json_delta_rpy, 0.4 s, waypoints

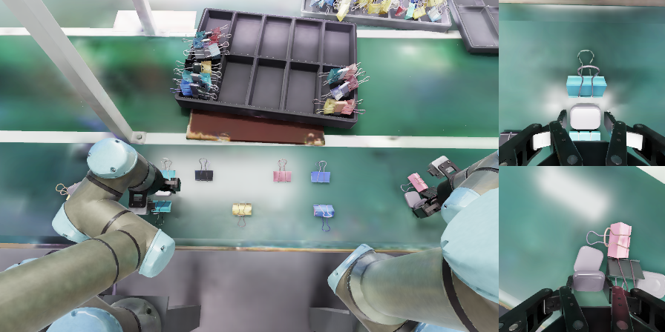R 316 -460 21, 2 1 -100, 52 -86 0, 48. L 359 277 16, 17 0 -99, -1 100 0, 60. Camera 81 18 777, 43 1 -90, 2 -100 0

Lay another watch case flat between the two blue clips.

{"right": {"position": {"x": -0.2, "y": 0.8, "z": 61.1}, "grip": 0.09}, "left": {"position": {"x": -5.3, "y": 0.4, "z": 45.6}, "rotation": {"roll": 0.0, "pitch": 0.0, "yaw": 0.1}}}
